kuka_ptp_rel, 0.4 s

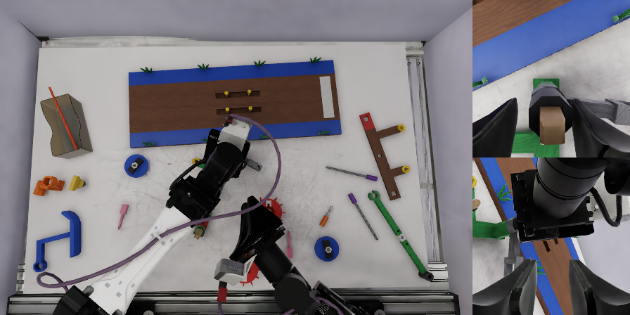R joints 53 71 34 24 14 -53, 289 -36 204, 77 61 -18, 46 -34 82, 27. L joints -38 116 86 -15 -12 -13, 431 5 86, 68 -26 -69, -35 -94 0, 39. Camera 310 -6 841, 13 -1 -99, 0 -100 1

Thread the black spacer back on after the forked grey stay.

R: GRIP(28.1)
L: PTP_REL {A1 0.00, A2 -12.37, A3 -4.30, A4 -12.51, A5 -3.12, A6 -0.27}
L: GRIP(40.3)
